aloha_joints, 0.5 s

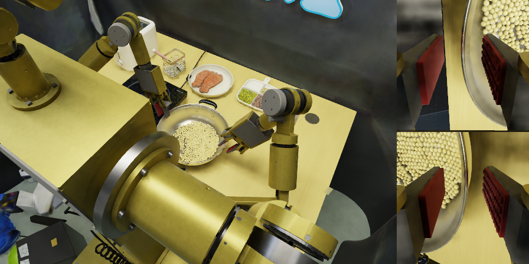R joints -72 98 -120 115 32 -119 -131, 374 -154 94, -7 46 -88, 1 -89 -46, 30. L joints -115 -98 136 -109 -31 119 -63, 374 128 93, -7 -29 -96, 0 -96 29, 30. Camera -91 -343 863, 49 32 -81, 55 -84 0
[-2.006, -1.717, 2.365, -1.896, -0.532, 2.069, -1.107, 0.37, -1.263, 1.704, -2.090, 2.014, 0.564, -2.069, -2.283, 0.37]

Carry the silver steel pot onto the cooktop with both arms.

[-2.004, -1.676, 2.407, -1.883, -0.553, 2.008, -1.131, 0.00, -1.273, 1.666, -2.135, 1.998, 0.575, -2.006, -2.269, 0.00]
